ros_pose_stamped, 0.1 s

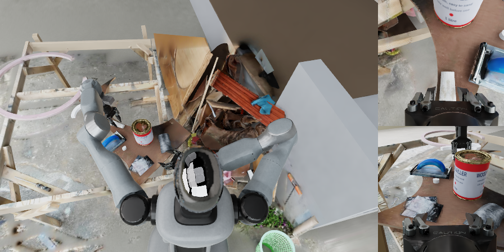R 328 148 81, 41 75 -52, 87 -49 0, 76. L 581 438 17, -10 -25 -96, -92 39 -1, 43. Camera -187 41 1190, 54 -3 -84, -1 -100 2
right_pose: {position: {x: 0.3282, y: 0.1477, z: 0.0812}, orientation: {x: -0.751, y: -0.441, z: -0.423, w: 0.250}}
right_gripper: {position: 0.0760}
left_pose: {position: {x: 0.5810, y: 0.4380, z: 0.0170}, orientation: {x: 0.548, y: -0.826, z: 0.078, w: 0.112}}
left_gripper: {position: 0.0429}

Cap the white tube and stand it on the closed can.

right_pose: {position: {x: 0.3282, y: 0.1477, z: 0.0812}, orientation: {x: -0.750, y: -0.442, z: -0.423, w: 0.250}}
right_gripper: {position: 0.0754}
left_pose: {position: {x: 0.5797, y: 0.4376, z: 0.0146}, orientation: {x: 0.548, y: -0.825, z: 0.077, w: 0.116}}
left_gripper: {position: 0.0152}
